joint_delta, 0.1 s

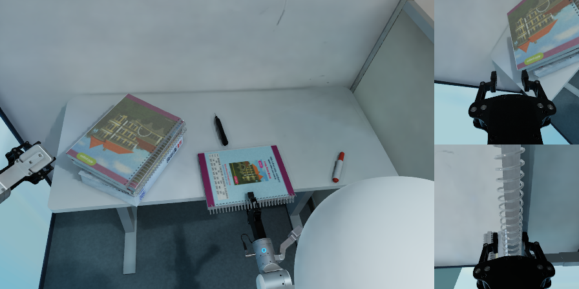R joints -1 13 -51 -86 113 -43 21, 455 -40 11, 100 8 1, 1 1 -100, 43. L joints -56 105 62 -94 -47 -7 -33, 473 505 283, 86 -28 -43, -51 -58 -64, 42. Camera 5 199 920, 59 -14 -79, -11 -99 9

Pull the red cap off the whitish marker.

R442623492393507553495501 L500500500500500500500501
